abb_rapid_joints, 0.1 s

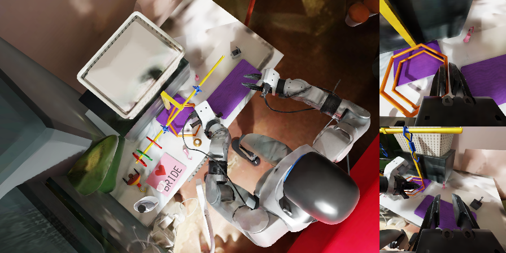R joints 15 -46 0 -16 41 6 15, 282 -213 146, 88 36 -32, 37 -93 -1, 20. L joints -45 10 -54 21 -58 26 42, 356 -49 51, 74 -24 -63, -31 -95 0, 5. Camera 246 141 1170, 8 -11 -99, -78 -63 0
T_ROB_R: MoveAbsJ [15.0,-45.9,0.4,-16.0,41.0,5.6,14.8], vmax, fine, tool0;
T_ROB_R: g_MoveTo 20.3;
T_ROB_L: MoveAbsJ [-44.9,9.8,-54.2,20.6,-57.7,26.4,41.7], vmax, fine, tool0;
T_ROB_L: g_MoveTo 5.3;

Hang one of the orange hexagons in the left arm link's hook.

T_ROB_R: g_MoveTo 19.6;
T_ROB_L: MoveAbsJ [-45.6,7.9,-55.0,28.6,-55.8,22.3,36.7], vmax, fine, tool0;
T_ROB_L: g_MoveTo 0.0;
